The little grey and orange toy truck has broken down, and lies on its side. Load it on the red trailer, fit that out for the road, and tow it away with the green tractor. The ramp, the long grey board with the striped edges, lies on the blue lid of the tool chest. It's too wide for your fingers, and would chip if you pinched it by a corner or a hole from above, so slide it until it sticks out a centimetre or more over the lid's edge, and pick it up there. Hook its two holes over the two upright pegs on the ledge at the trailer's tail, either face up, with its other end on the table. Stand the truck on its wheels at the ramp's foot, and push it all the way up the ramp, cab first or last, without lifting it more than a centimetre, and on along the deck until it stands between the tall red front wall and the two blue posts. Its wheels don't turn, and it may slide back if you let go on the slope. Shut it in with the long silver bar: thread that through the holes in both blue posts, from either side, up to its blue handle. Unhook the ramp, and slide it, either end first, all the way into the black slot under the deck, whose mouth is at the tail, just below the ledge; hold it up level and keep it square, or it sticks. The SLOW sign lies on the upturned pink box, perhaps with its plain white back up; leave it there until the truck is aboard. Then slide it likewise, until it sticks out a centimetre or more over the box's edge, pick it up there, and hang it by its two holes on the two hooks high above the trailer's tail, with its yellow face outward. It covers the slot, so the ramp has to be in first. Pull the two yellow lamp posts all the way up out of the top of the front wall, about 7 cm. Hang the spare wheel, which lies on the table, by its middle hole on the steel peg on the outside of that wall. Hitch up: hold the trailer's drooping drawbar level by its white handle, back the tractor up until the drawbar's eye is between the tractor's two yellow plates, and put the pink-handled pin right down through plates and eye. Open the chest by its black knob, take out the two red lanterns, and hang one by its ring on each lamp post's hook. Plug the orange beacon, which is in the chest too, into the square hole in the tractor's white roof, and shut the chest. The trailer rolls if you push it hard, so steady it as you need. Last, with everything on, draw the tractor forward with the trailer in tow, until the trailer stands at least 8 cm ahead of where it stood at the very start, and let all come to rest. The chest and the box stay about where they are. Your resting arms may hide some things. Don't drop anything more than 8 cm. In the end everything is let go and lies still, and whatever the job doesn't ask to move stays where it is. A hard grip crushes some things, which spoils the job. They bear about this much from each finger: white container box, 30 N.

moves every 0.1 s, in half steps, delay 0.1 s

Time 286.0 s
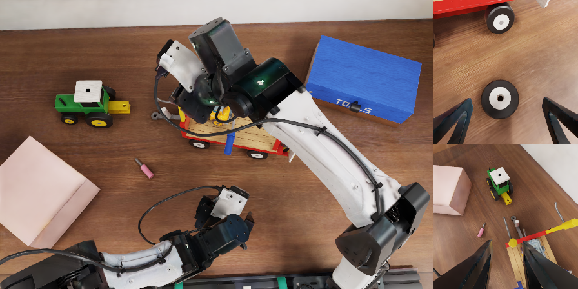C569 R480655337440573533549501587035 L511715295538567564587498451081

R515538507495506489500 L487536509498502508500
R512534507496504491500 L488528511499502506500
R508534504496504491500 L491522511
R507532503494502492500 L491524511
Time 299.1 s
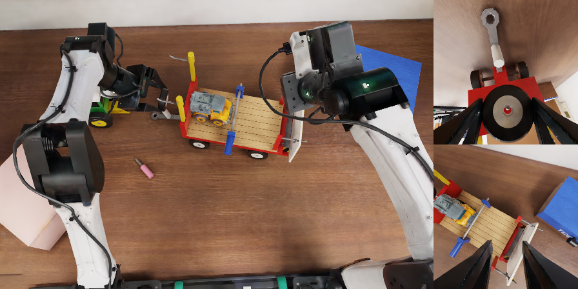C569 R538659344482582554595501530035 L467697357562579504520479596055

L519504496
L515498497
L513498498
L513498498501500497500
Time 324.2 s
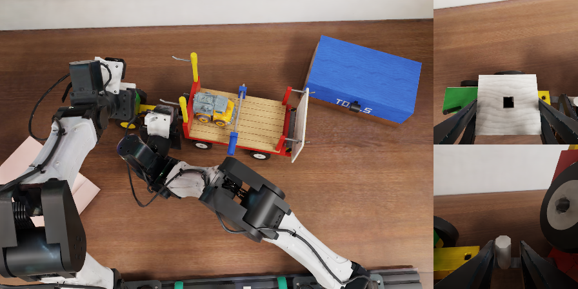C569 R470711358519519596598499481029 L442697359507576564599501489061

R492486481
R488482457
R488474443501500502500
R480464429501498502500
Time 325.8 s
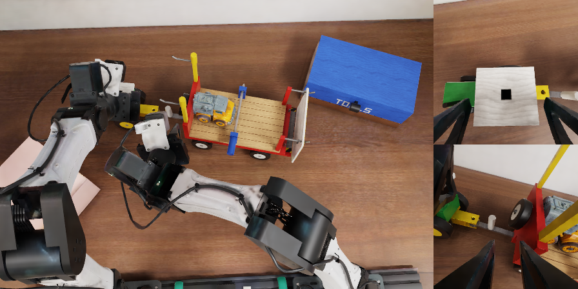C569 R474693337509544589596474503029 L442696356506578562599502489084

R525456441479484497500 L508448434501512509500
R528460442481484496500 L515468422497520517500
R519466453486488500500 L514482432494518516500
R522470451484488499500 L517486433495524521495
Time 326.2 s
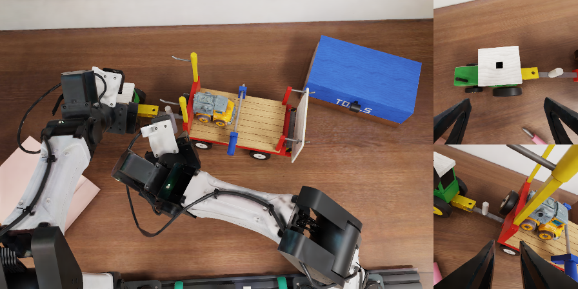C569 R480687329506555583594469514029 L443689344506579561598507482084

R530470445481488496500 L522488427493528524495
R528474452484490499500 L518490437495524521490
R532464454482488502500 L515490451495528525490
R545466450477486499500 L514498454492532527490
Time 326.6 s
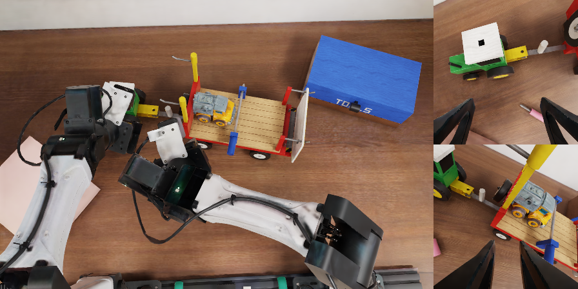C569 R486684322506563578592467520029 L446688335505582557594516469072

R541460479475484505500 L517508457487538531490
R527454515476484514500 L515508465490542531490
R520456547478484517500 L514510474490542531490
R513452561482482520500 L513512477490544531490
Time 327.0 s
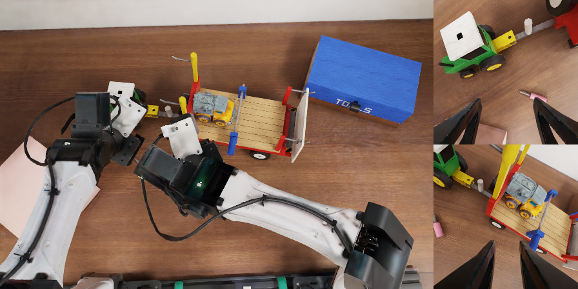C569 R493680323500573568592473528029 L448690329503586550582526449056

R497452541489480520500 L509508482491532523490
R494436538496478522500 L507508485491530523490
R499426544497476524500 L509512484490532524491
R496428537500478522500 L509510489489528520495
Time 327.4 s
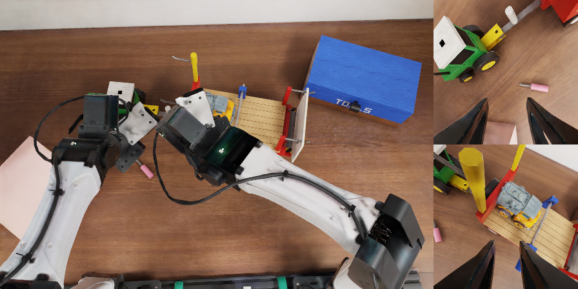C569 R494676331491578562592483535029 L450692326501589546568533435041

R505418540504478524500 L508512490489528520500
R510412536507476524500 L509512492489530522500
R506414530509476523500 L510506493492528520500
R514406531513478523500 L508504494492528520500
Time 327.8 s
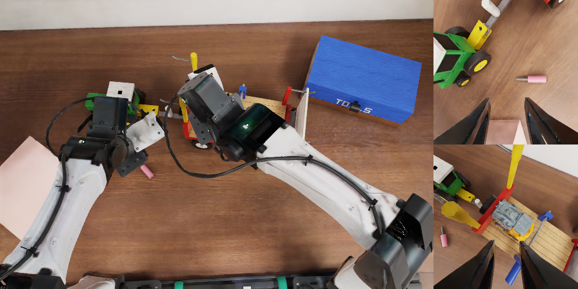C569 R498669339480576561591492540029 L451695323499591541554535423040

R514402531515474521500 L508504494492528520500
R516404530515476519500 L509504496492528520500
R520398530518476519500 L509506496491532523500
R519394528519474521500 L510506493489536527500
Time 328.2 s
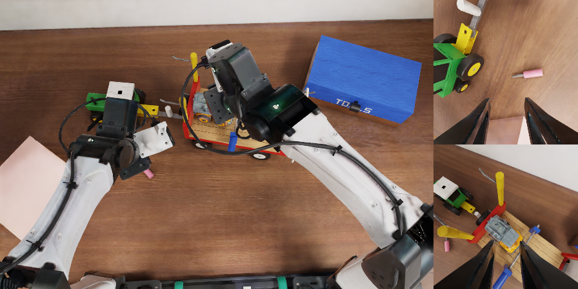C569 R502661345471573562589497545029 L452697322496593537540536416040

R511412517517478518500 L508502497492528520500
R499432503513482513500 L509502499493530522500
R492452491510486508500 L511502498491532523500
R489458491510488508500 L513506494488538528500
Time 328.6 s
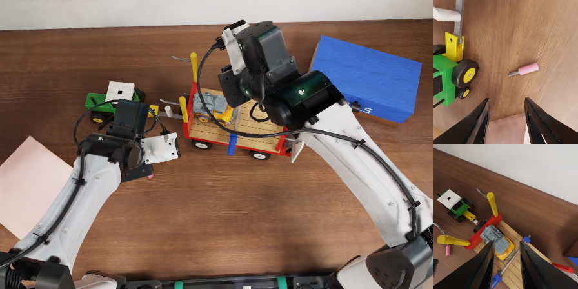C569 R506654350464569563587500550029 L454699320491594533522534409040

R493458493512490507500 L512508492489540530500
R494458492511492505500 L512504497490542531500
R497464492508494504500 L511506495490542531500
R498476497505498504500 L509508492487542531500
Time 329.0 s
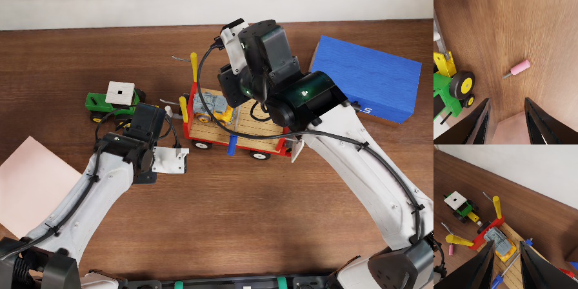C569 R505650349460566564585501553029 L457702317483594529494528404040

R499490498 L509508492487542531500
L508510490485544532500
L509512489485544532500
L504508492490530524500
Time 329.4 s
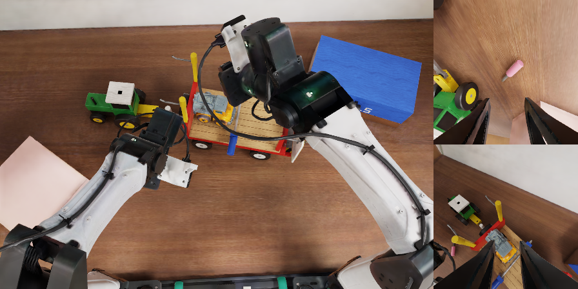C569 R505649349459565564584501553029 L458704316477593528472521406040

L502508492490526524500
L499510488489524522500
L503512486489526522500
L503512486489526522500
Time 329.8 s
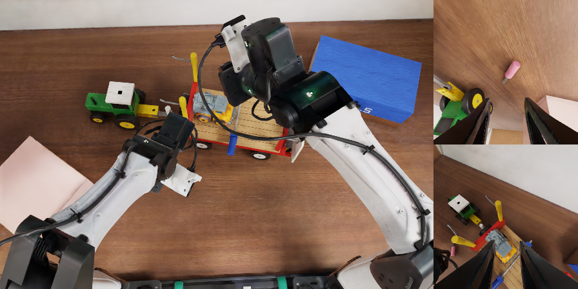C569 R505649349459565564584501553029 L460705315471591529454513412040

L500514483487528523500
L499518481485526525500
L496514483488518518500
L494508487492510513500
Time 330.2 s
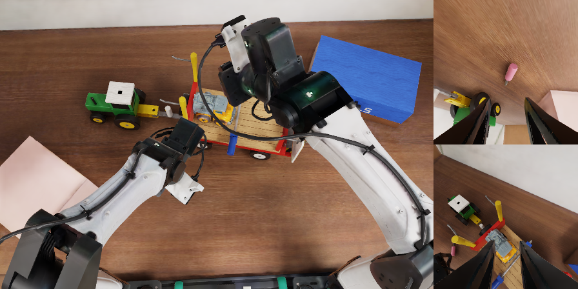C569 R505649349459565564584501553029 L461707314467590529442505418040

L493504490494504509500
L493504490495502506500
L496506491496502505500
L496506491495500503500
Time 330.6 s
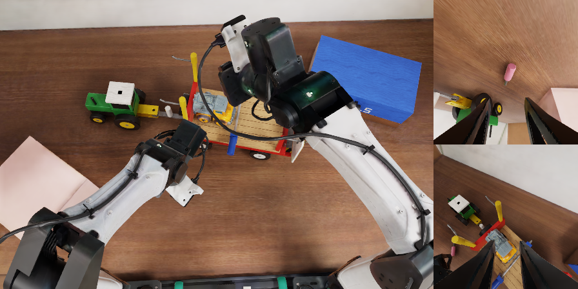C569 R505649349459565564584501553029 L461707314466589529441503419040

L497506492
L497504495
hold
hold
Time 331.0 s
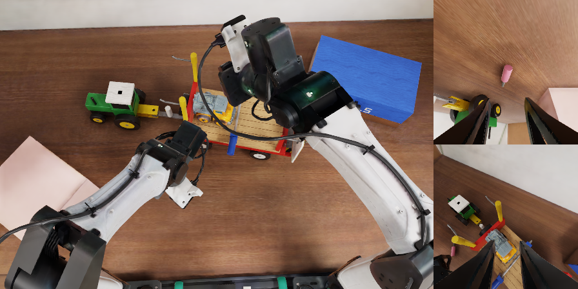C569 R505649349459565564585501553029 L460707313465589527441501420040

hold
L495514503500502500500
L490528507
L483544511500506500500
L480548514
L480534509
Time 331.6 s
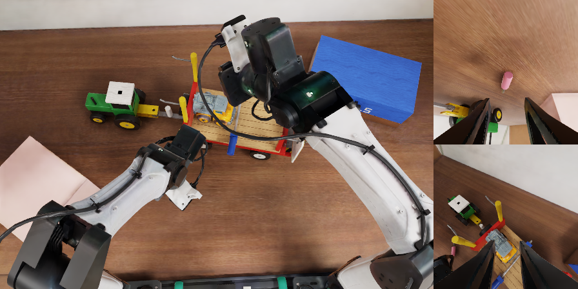C569 R505649349459565564585501553029 L459714314465589529439501421040

L484528508
L487524513500502500500
L485526513
L487520509
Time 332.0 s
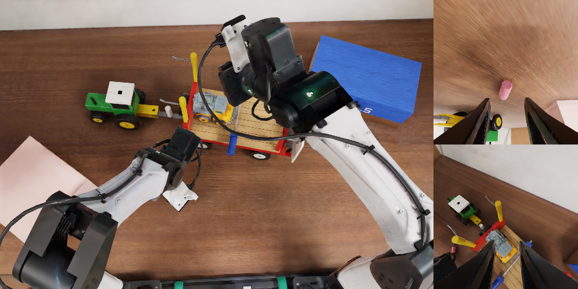C569 R505649349459565564585501553029 L457718314465589528437500422040

L488516511
L491514511
L489516512
L488516511
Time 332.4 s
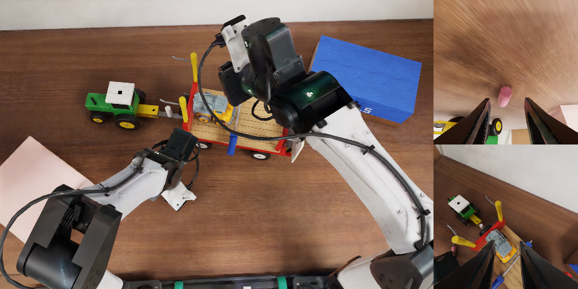C569 R505649349459565564585501553029 L456720315464589528437499422040

L488516511
L491512508
L493506507
L496502508
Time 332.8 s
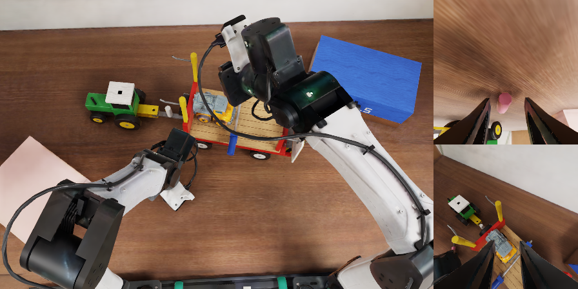C569 R505649349459565564585501553029 L455723315464589528437499422040

L496502508
L496502508
L496502508
L498502504
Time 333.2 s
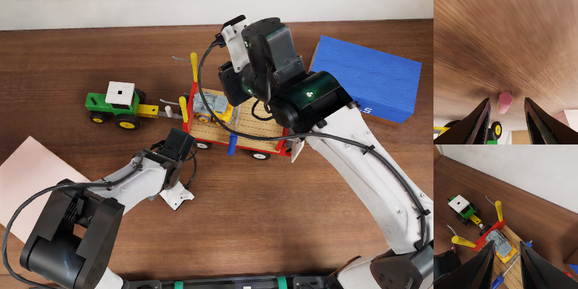C569 R505649349459565564585501553029 L455723316464589528437499422040

hold
hold
hold
hold
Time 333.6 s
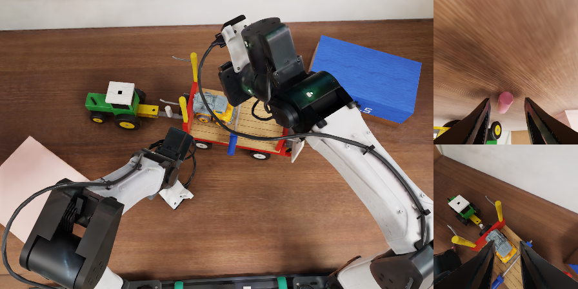C569 R505649349459565564585501553029 L455723316464589528438500422040

hold
hold
L500500500500500500494
L500500500500500500494
